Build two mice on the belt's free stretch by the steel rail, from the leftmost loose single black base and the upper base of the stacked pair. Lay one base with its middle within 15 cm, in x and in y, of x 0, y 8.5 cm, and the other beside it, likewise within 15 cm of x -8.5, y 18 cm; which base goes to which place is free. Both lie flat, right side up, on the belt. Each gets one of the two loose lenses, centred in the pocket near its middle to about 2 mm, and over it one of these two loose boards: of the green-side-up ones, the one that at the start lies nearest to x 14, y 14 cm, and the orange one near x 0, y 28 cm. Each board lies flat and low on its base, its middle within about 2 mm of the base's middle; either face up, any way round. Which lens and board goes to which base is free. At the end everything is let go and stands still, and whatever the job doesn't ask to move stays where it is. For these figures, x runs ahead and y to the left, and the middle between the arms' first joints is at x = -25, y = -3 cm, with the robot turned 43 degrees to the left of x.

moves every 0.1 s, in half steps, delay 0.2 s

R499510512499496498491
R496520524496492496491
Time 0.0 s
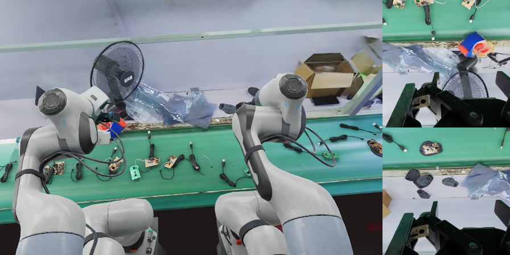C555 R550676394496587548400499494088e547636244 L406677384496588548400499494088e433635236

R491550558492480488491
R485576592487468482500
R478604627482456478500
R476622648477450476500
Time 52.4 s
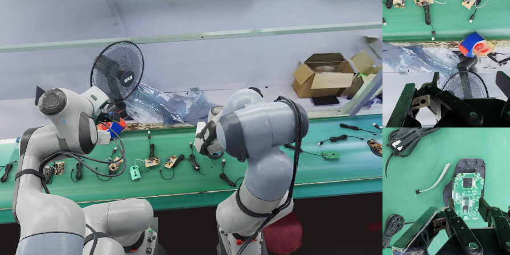C555 R520770399502600500513500599042e535614332 L406677384496588548400499494088e433635236

R503500496
hold
hold
hold
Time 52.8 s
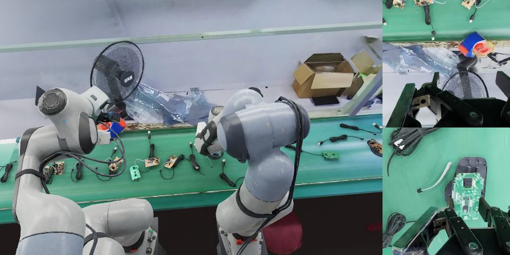C555 R520770398502600500513500599042e535614331 L406677384496588548400499494088e433635236

hold
R498504501
R498508501
R498510501499500503490
R496514502
R496516502
R495518503
R493520504
R491522504
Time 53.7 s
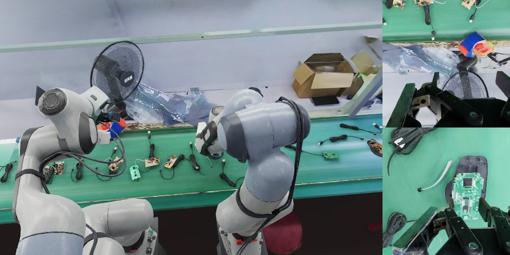C555 R521770398502600500514500599042e535614331 L406677384496588548400499494088e433635236

R491522504
R492522506
R492522506
R490522507
R492520506
R495516507
R497508508
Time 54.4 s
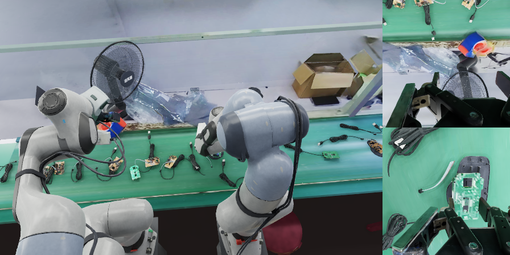C555 R520772398501600499514500599042e535614332 L406677384496588548400499494088e433635236

R498500510
R498498510
R498498510
R498498505
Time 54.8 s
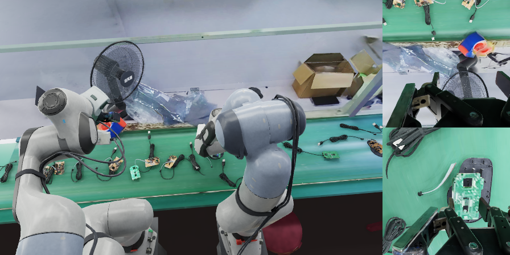C555 R520773398500600499514500599042e534615334 L406677384496588548400499494088e433635236

hold
hold
hold
hold
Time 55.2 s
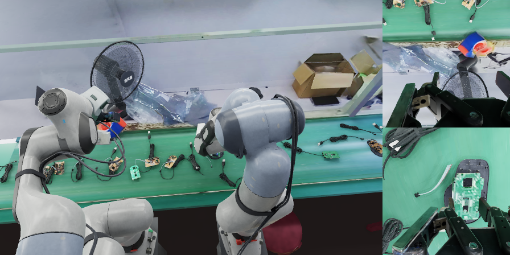C555 R520773399500600500513500599042e534615335 L406677384496588548400499494088e433635236

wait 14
R500496500501500502514
R500496500501500502514
R500496500501500502514
R502498499500500500510
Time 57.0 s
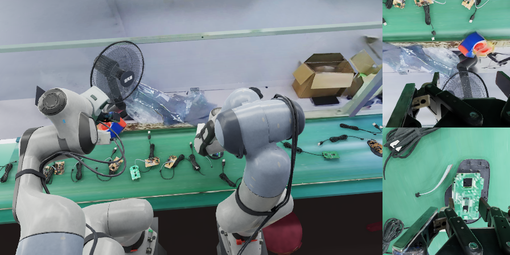C555 R520773399500600499514501599044e534615335 L406677384496588548400499494088e433635236

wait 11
R502484499
R500468500
R519430520502492499516
R536398540503486501516
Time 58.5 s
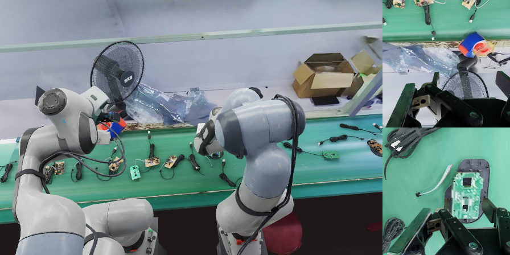C555 R520773398500600499514501599056e534615333 L406677384496588548400499494088e433635236

R575408583503470501515
R608432618503456501500
R629466643500448500500
R636498656497446499500
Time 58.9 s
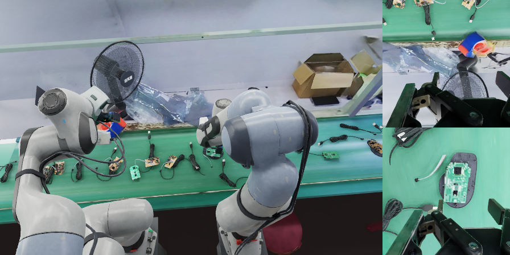C555 R525761403499600499504501600072e538612326 L406677384496588548400499494088e433635236

R633520664496446500500
R628534671494446501500
R625540675494446501500
R626542676494446501500
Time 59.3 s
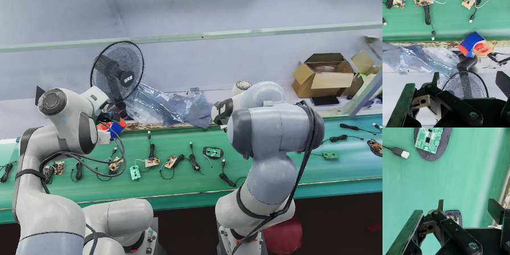C555 R545754422499600501475499597072e542614331 L406677384496588548400499494088e433635236

R626540676496446502500
R623538676496446502500
R605536658497454504500
R589536639497460504500
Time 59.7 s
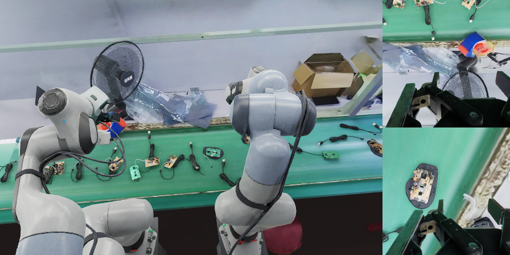C555 R565755443499600499448500586072e546622348 L406677384496588548400499494088e433635236

R561544610497470504500
R541548587497478504500
R518554563499488503500
R504554545498494501500
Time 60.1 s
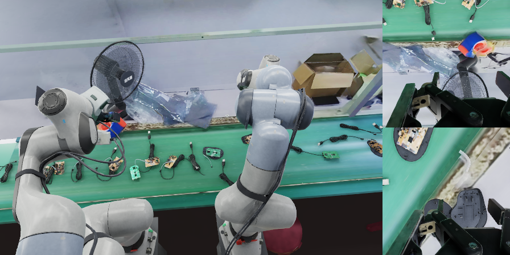C555 R580755459498600498432500573072e552632360 L406677384496588548400499494088e433635236

R497550530
R495546525
R497538521
R497534521
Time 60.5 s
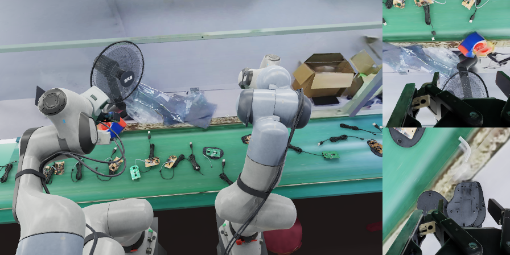C555 R582759463498600497429501571072e553636364 L406677384496588548400499494088e433635236

R499530521
R499530521
R499530521
R498530519
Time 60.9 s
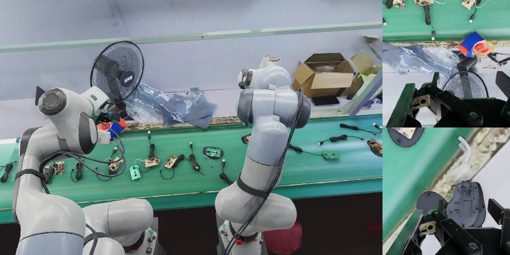C555 R582760463498600497429501571072e553637365 L406677384496588548400499494088e433635236

R498526514
R498518510
R498506505
R498496501
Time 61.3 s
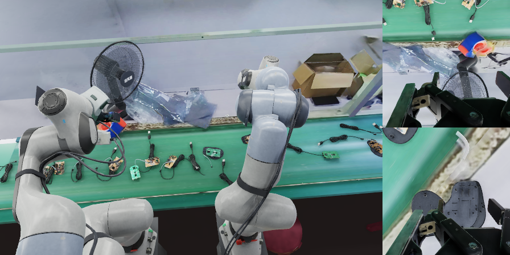C555 R582763465498600497429501571072e554640367 L406677384496588548400499494088e433635236

R499490498
R502490495
R503492492
R502492490
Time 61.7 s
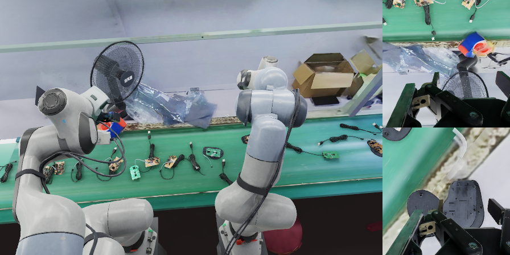C555 R581764467498600497429501570072e554641368 L406677384496588548400499494088e433635236

R500492491
R498494492
R497496490
R496500488
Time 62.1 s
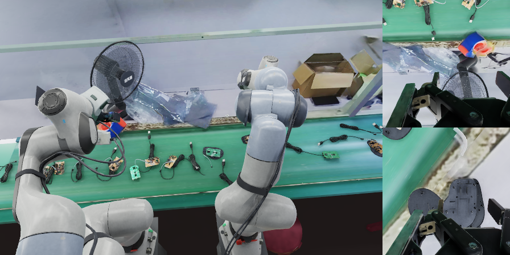C555 R582764467498600497429501571072e553641368 L406677384496588548400499494088e433635236

R497502490
R498502492
hold
hold
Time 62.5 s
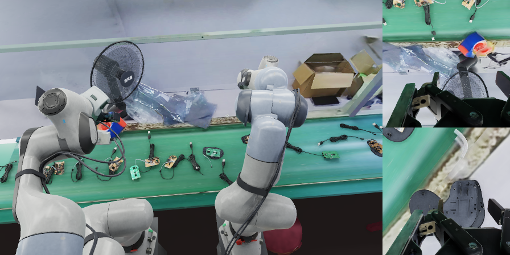C555 R581763466498600497429501571072e553640367 L406677384496588548400499494088e433635236

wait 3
R495510498497498504500
R492520493495496507500
R488532490493496508500
R488542488492496506500
